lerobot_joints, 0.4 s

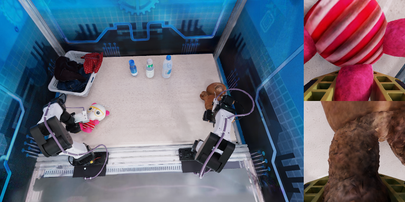R joints -33 67 40 -50 -3 -14, 185 -412 68, 22 -7 -97, -32 -95 0, 51. L joints 29 86 49 -61 4 96, 181 392 44, -9 -13 -99, -91 -38 13, 32. Camera -144 -49 978, 46 -1 -89, -5 -100 -1
{"right_j1.pos": -33.2, "right_j2.pos": 66.6, "right_j3.pos": 40.1, "right_j4.pos": -50.4, "right_j5.pos": -3.4, "right_j6.pos": -13.9, "right_grip.pos": 54, "left_j1.pos": 29.5, "left_j2.pos": 86.1, "left_j3.pos": 48.8, "left_j4.pos": -60.6, "left_j5.pos": 4.5, "left_j6.pos": 96.3, "left_grip.pos": 34}

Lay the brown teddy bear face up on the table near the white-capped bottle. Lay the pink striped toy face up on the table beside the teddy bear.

{"right_j1.pos": -32.0, "right_j2.pos": 65.7, "right_j3.pos": 43.0, "right_j4.pos": -53.9, "right_j5.pos": -2.9, "right_j6.pos": -12.4, "right_grip.pos": 10, "left_j1.pos": 28.7, "left_j2.pos": 86.1, "left_j3.pos": 51.3, "left_j4.pos": -62.6, "left_j5.pos": 4.8, "left_j6.pos": 96.0, "left_grip.pos": 0}
